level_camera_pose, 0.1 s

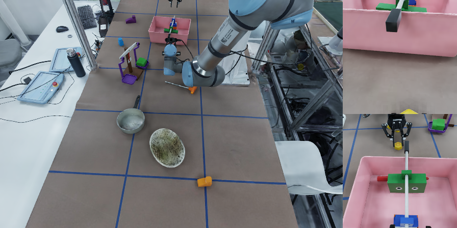R 24 806 1676, -9 82 -56, -99 -1 15, 44. L 0 994 1298, 2 67 74, 100 0 -2, 36. Camera 1015, 0 81 59, 100 0 0
R506702669491582444401499515044 L500748575502567574600500498036

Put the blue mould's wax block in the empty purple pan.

R506701669491582444401499515044 L496741570500567574600500500000
